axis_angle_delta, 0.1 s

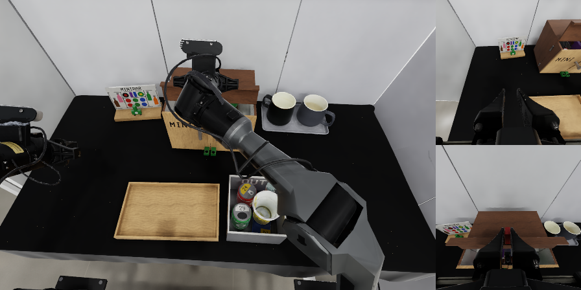R 482 -18 279, 88 -3 -47, -4 -100 0, 10. L 298 299 226, 68 -1 -73, -2 -100 0, 22. Camera 21 -49 638, 57 1 -82, 2 -100 0

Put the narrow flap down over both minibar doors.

right position: -2.9 0.1 -0.7; rotation: 0.38 0.12 -0.92 0.1; gripper: 0.4
left position: 0.0 0.0 0.0; gripper: 2.3
